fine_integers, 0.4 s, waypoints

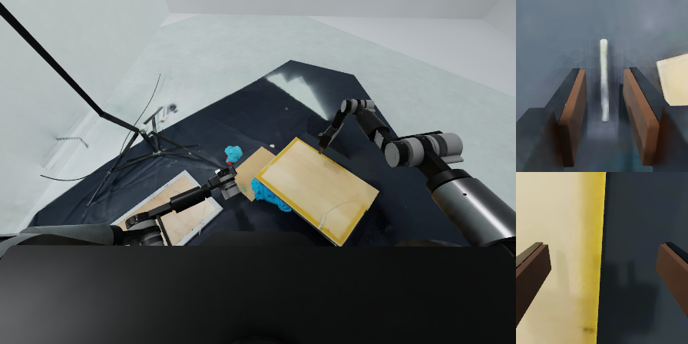R 760 -373 133, 0 0 -100, 77 -64 0, 58. L 606 209 24, 34 23 -91, 56 -83 0, 20. Base. Camera 136 1 929, 51 0 -86, 0 -100 0
75971,-37337,13303,-28404,-13304,-6,5797,60620,20885,2447,-28325,-8649,-6062,1967,0,0,0

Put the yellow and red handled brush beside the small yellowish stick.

75954,-37325,13292,-28405,-13298,-4,5785,60490,20924,7318,-28274,-8682,-6033,4978,-1,0,0
